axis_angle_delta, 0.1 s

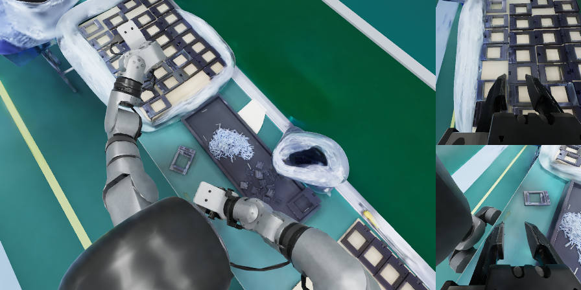R 106 81 81, -37 63 -68, 86 51 1, 34. L 202 535 99, -2 70 -71, 100 2 -1, 31. Camera 107 16 663, 19 25 -95, 80 -61 0

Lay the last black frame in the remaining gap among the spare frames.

right position: -0.1 -0.7 0.2; rotation: -0.33 0.28 0.90 1.7; gripper: 3.5
left rotation: -0.05 -1.00 0.00 0.1; gripper: 3.1
